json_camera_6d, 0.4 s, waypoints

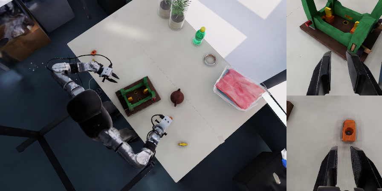R 129 171 1208, 39 -24 89, 74 65 -15, 19. L -166 -96 1223, 81 45 38, -39 89 -23, 23. Camera 1257, -1 -26 -97
{"right": {"position": [0.129, 0.171, 1.208], "rotation": [0.541, -0.720, -0.434, 0.745, 0.650, -0.150], "gripper": 0.019}, "left": {"position": [-0.166, -0.096, 1.223], "rotation": [0.444, -0.043, -0.895, -0.385, 0.893, -0.234], "gripper": 0.023}}

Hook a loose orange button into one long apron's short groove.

{"right": {"position": [0.140, 0.173, 1.212], "rotation": [0.556, -0.708, -0.435, 0.720, 0.672, -0.173], "gripper": 0.020}, "left": {"position": [-0.166, -0.096, 1.223], "rotation": [0.444, -0.044, -0.895, -0.385, 0.893, -0.235], "gripper": 0.023}}
